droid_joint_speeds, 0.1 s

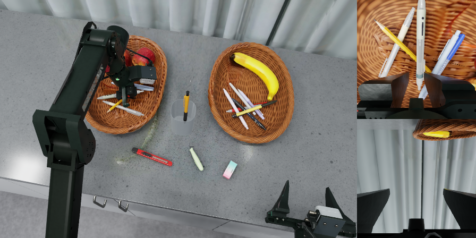R joints 0 3 1 -2 4 1, 245 -257 174, 100 -5 -6, 5 100 0, 84. L joints -1 149 140 -78 10 73, 509 208 36, 5 -20 -98, 97 26 -1, 26. Camera 93 10 775, 42 5 -90, 14 -99 1

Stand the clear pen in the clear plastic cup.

[0.00, 0.00, 0.00, 0.00, 0.00, 0.00, 0.00, -0.01, 0.04, 0.07, -0.05, -0.01, 0.00, 0.73]
